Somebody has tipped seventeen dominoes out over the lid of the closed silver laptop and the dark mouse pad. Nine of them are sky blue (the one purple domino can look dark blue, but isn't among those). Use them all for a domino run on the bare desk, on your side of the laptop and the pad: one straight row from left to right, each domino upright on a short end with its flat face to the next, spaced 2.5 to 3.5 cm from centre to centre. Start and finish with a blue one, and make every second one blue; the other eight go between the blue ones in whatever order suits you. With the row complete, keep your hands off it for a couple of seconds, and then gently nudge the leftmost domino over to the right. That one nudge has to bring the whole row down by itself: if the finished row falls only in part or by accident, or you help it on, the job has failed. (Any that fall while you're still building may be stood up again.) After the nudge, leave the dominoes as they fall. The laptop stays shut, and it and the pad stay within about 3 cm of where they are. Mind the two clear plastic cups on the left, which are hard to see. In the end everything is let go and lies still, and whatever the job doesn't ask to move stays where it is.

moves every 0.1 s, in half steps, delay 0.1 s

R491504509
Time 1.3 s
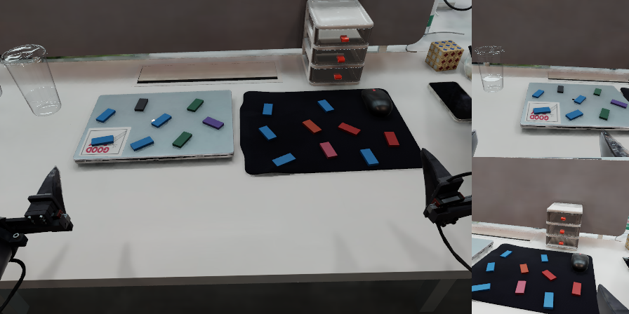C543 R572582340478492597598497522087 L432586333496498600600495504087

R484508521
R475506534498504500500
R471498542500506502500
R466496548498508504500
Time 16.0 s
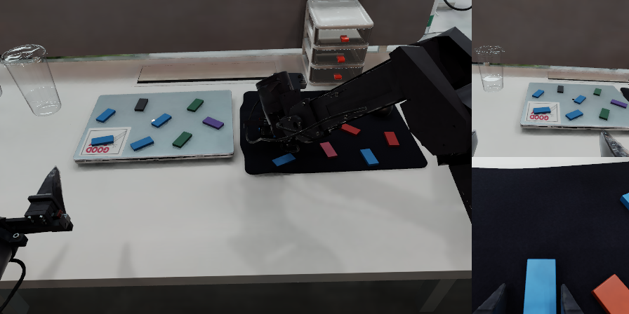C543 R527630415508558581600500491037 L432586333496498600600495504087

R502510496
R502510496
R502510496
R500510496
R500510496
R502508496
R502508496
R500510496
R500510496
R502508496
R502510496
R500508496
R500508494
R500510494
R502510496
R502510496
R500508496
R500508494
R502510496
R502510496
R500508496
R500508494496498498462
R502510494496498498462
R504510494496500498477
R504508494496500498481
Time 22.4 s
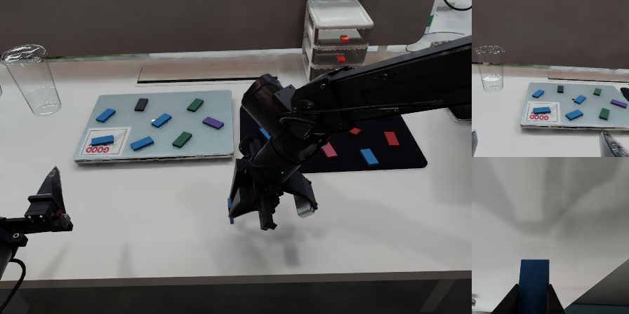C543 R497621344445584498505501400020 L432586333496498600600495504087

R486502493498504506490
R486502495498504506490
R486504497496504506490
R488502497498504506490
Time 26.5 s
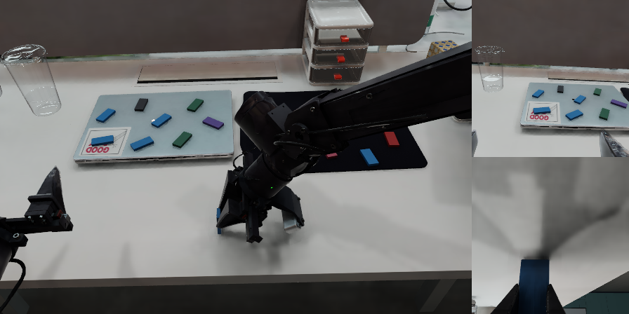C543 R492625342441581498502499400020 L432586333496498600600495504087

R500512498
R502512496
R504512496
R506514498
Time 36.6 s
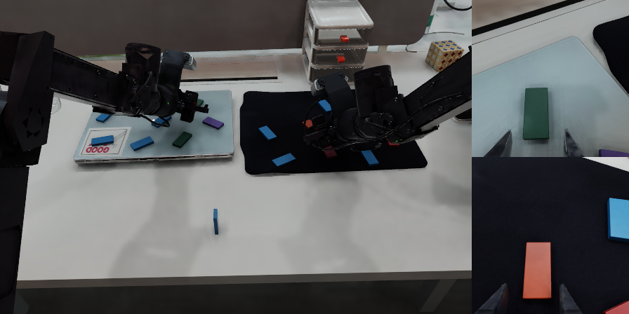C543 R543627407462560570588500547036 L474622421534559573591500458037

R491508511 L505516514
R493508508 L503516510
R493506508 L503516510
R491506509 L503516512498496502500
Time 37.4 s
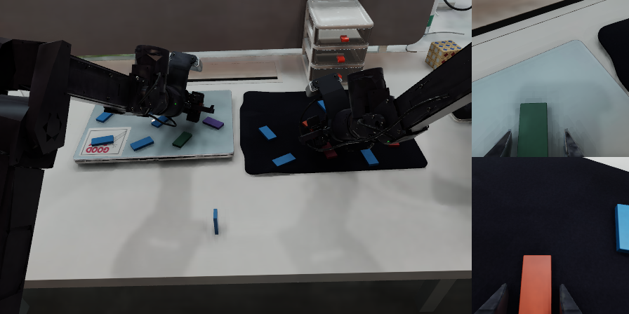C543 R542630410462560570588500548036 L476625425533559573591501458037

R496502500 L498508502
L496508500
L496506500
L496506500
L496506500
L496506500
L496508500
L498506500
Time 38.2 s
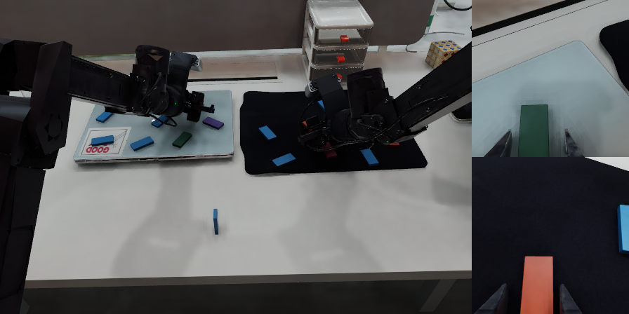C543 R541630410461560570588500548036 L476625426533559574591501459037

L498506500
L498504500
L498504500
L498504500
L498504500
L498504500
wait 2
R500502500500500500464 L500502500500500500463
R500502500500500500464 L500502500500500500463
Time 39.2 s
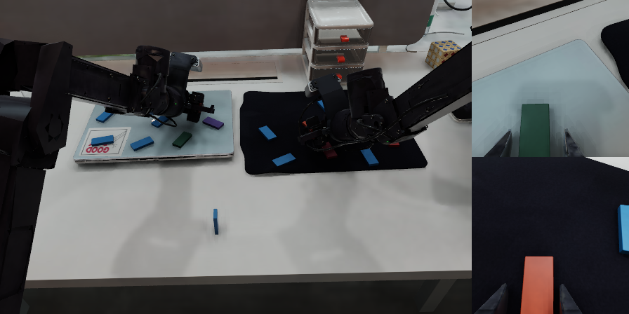C543 R541630410461560570587501549021 L475625426532559574591501459022

R504500500500500500478 L500502498500500500477
R504500500500500500481 L500502498500500500481
R504502500500500500481 L500502498500500500481
R504502500500502500481 L500502498498500500481
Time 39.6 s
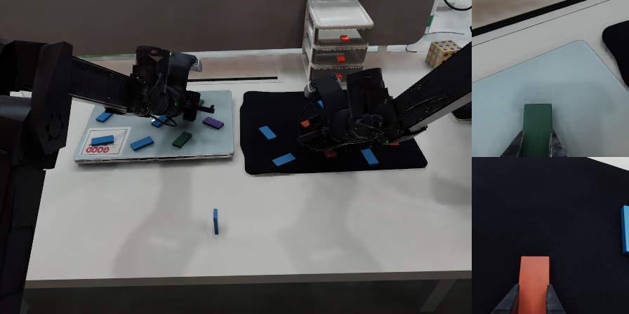C543 R541630410461560570587501549020 L475625426532559574591501459020

R504492498 L500494496
R504484496 L499486492496500498490
R505472488492508503490 L497472484492494495490
R503460484487514507490 L498460476487488491490
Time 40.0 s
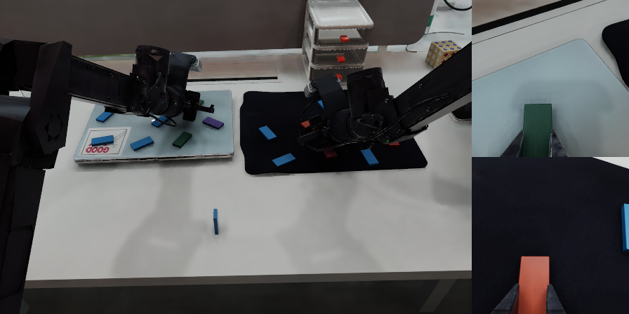C543 R541628408461562568588503547020 L475624424531562572592498462020

R498454478481524513490 L496454470483480487490
R496456474477530516490 L497456462477476482490
R494460467473532518490 L497462454473472480490
R493462463471534518490 L496466450471472480490
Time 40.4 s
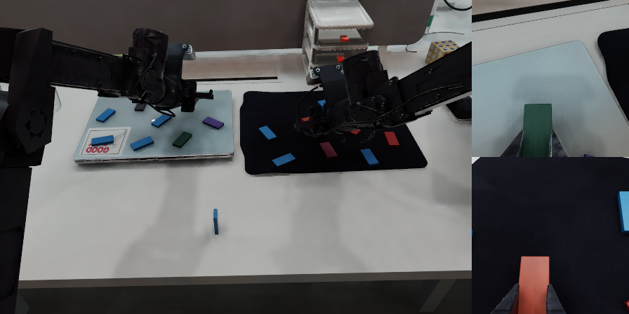C543 R539621402466569563593517532020 L474616417527569567596484477020

R491466459471534518490 L496470448471472480490
R489470457471534518490 L496476446471470482490
R489476457471534518490 L496478444471470482490
R489476457471534518490 L496480442471472480490
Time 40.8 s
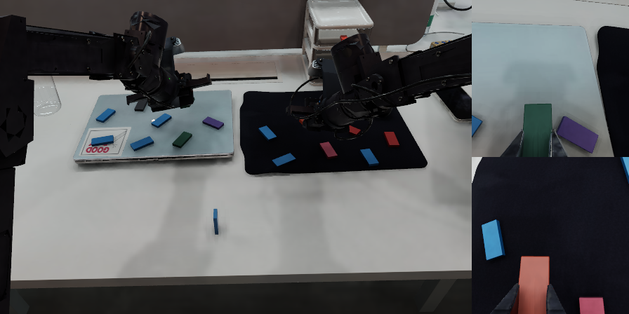C543 R536617395469577556595529512020 L474612409524576560596472497020

R487478455471534518490 L496482440471472480490
R485478455471534516490 L496484440471470480490
R483482455471534516490 L498486440471472480490
R485484455471536516490 L501486438469472480490
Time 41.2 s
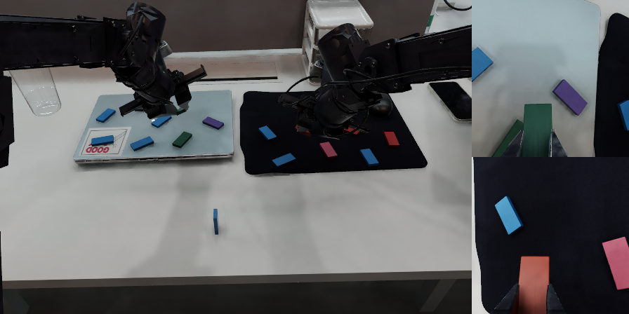C543 R531614385471584545591540484020 L473609397523584549590462523020

R485486455471536516490 L503488438469472480490
R483486455473534516490 L503490436471472480490
R481486454473534518490 L503492436471472480490
R479486454471534518490 L503492438471472480490
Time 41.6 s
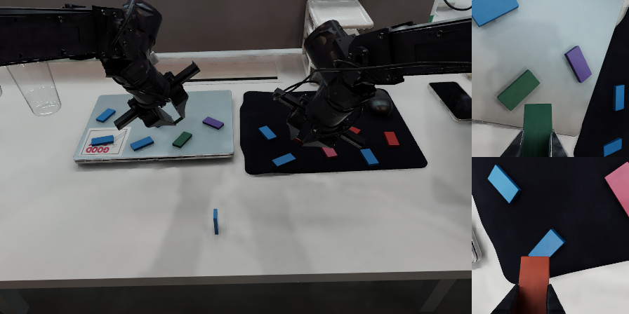C543 R527612376470589535581543460020 L473608386526589538578458546020

R477488454471534518490 L503494438469472480490
R477492454471534518490 L503494436469472480490
R477494454471534518490 L503496436469472480490
R477494454471534516490 L501498436471470480490
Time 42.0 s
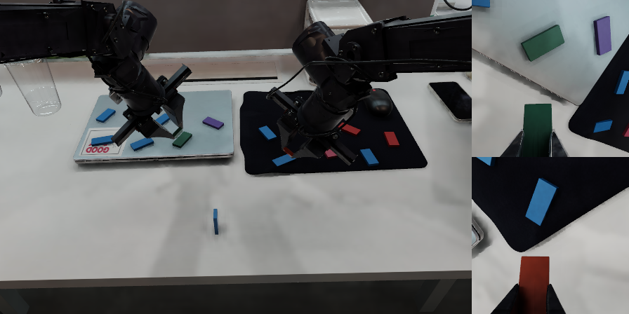C543 R522612368467591525569541440020 L474607377530591527566459564020

R475494454471532516490 L503500438471470480490
R475496454471532518490 L505500438469470480490
R475498456471534518490 L505502438469472480490
R475502456471534516490 L505504436469472480490
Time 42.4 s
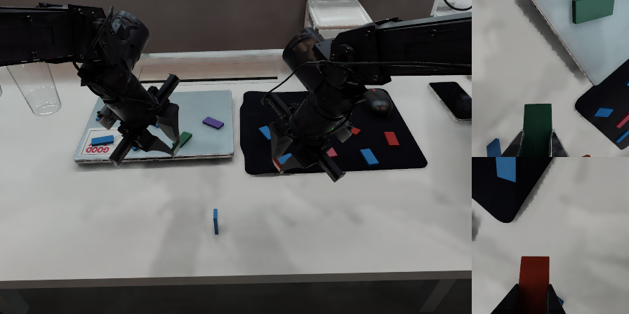C543 R516612358461591513549533419020 L474608365538591516545467583020

R473506456471532516490 L507506438469472480490
R473506458471532516490 L508506440469470480490
R471508462471534518490 L510510441469470480490
R469510464471534518490 L510512441469470480490
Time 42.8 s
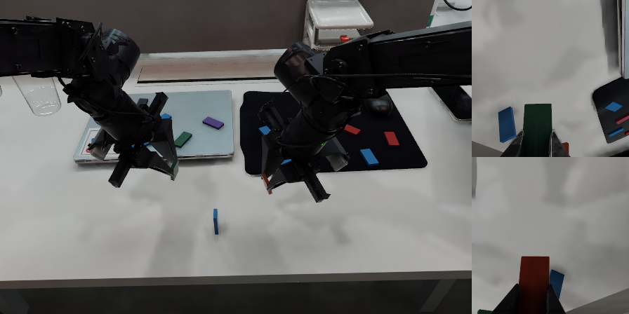C543 R511614351455589505532522408020 L475610355545589508528478593020

R470512470473532516490 L514514451473472480490
R472512474475528516490 L513514459475476480490
R483506487485520511490 L512508475485484487490
R485508491487516509490 L512508479487486489490
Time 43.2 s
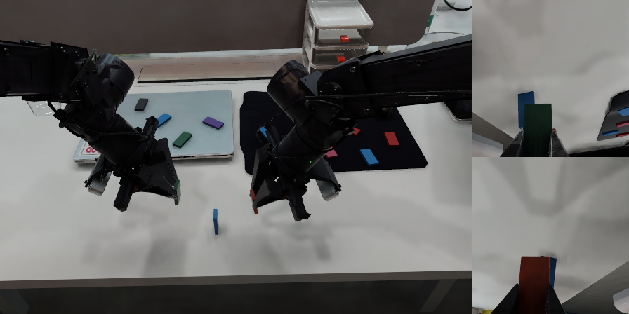C543 R506617345448585500515508401020 L477614347553585503511490599020

R484512493489516507490 L511510481487488489490
R487510491489514507490 L511510481489490491490
R488512493492510505490 L511510485491492491490
R492512497492510505490 L511508489492494493490
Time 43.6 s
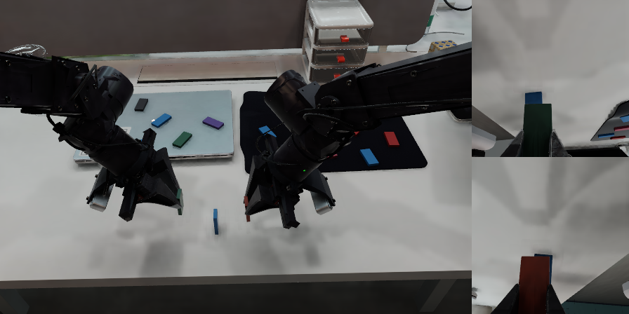C543 R503619344444583499508503400020 L478616345556583502504496600020

R492512497492508503490 L513508489492494493490
R494508498494506504490 L509506491492496493490
R494508498496506504490 L509508491492496493490
R494510500496506504490 L511510491492496493490
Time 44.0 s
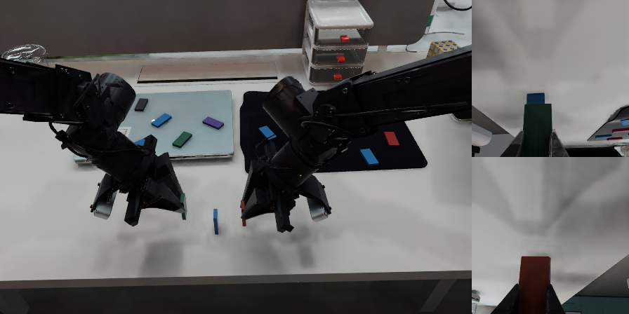C543 R502621343442582498504500400020 L479618345558582501501498600020

R496508500496506502490 L509508491494498496490
R498506500 L507504492494498496490
R498504500 L506504494494500496490
R500506500 L505502492
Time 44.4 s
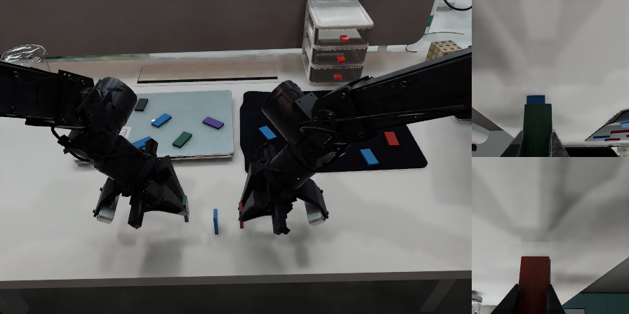C543 R501622343442581498503499400020 L480619344558581501499500600020

L503500492
L504498494
L504498494
L503498492
L502498494
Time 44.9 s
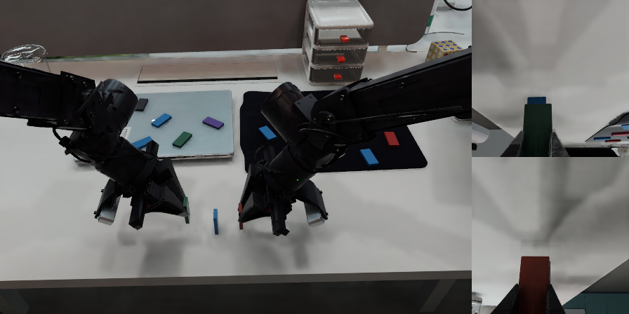C543 R501622343442581498502499400020 L480619344559581500499500600020

L502498494
L505498492
L505498492
L502498494
L502498494
L505498492
L505498492
L502498494
L502498494
L503498492
L505498492
L504498494
L502498494
L502498494
L503498492
L505498492
L504498494
L502498494
L502498494
R496502500 L509508493
R492506497 L515516491
R492506497 L515518491
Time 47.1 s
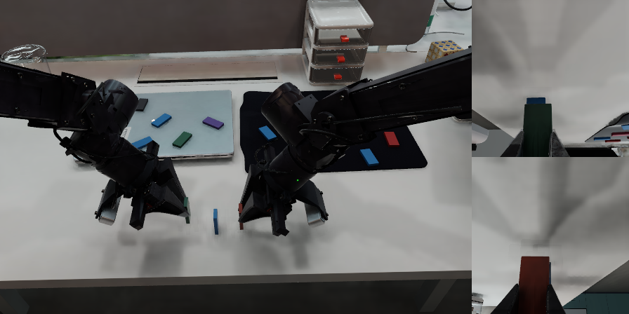C543 R501623343442581498502499400020 L481621344559581500499500600020

R492506497 L513516491
R492506497 L511514493
R492506495 L511514493
R492506495 L511512493
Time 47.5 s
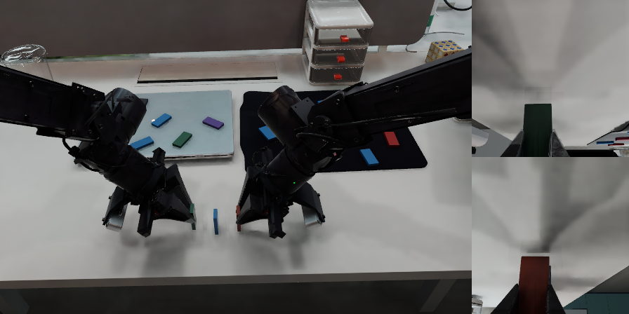C543 R500624343442581498502499400020 L482623344559581500499500600020

R494506498 L509512493
R494506498 L509512493
R496504496 L505510492
R496502496 L503506492
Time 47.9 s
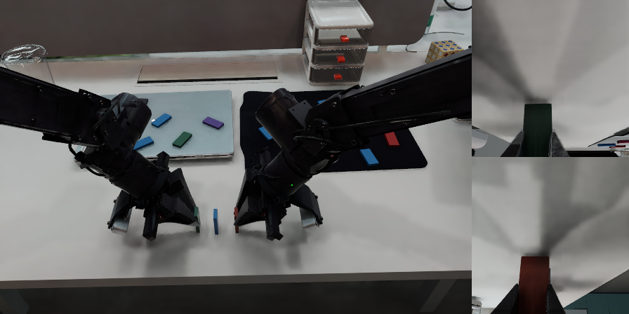C543 R500625343442581498502499400020 L484625344559580500499500600020

L500504494
L500502494
L500502494
L500502494
L501502492
L500502494
L500502494
L500502494
L500502494
L500502494
L500500494
L500500494
L500500494
L500500494
L500500494
L500502496
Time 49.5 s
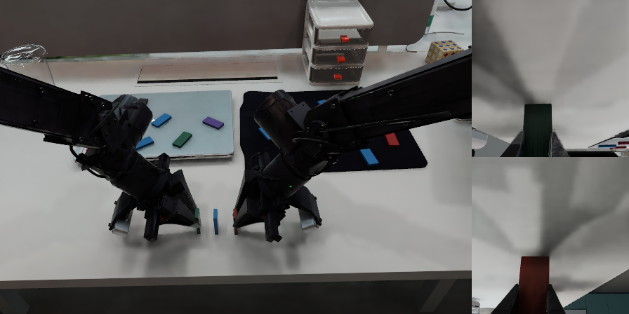C543 R499625342442581498502499400020 L484625343560580500499501600020

L500500496
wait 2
R500500500500500500518 L500502498500500502518
R500500500500500500518 L500500498500500502518
R500500500500500500514 L500500500500498502514
L500498504
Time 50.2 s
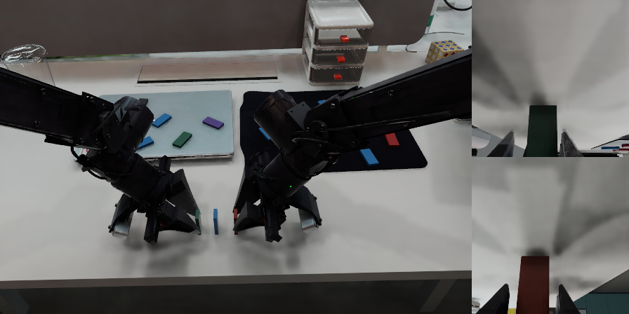C543 R499625342442581498502499400036 L484626342559581498499503600036

L500498506
L500498506
L499496508
R506492502 L495492508506502500500
R510484503 L491486507506502500500
R522472506504494496500 L485478507512508503500
